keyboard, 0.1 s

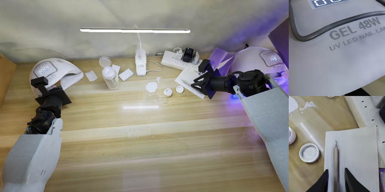R 225 519 275, -50 76 42, 63 -2 78, 23. L -379 537 256, -31 47 82, 94 1 35, 19. Camera 559, 0 92 38, 100 -1 0

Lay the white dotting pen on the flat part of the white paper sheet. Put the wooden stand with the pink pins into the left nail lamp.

R> a2 r8 s1 l1 z6 L> f3 s1 z19
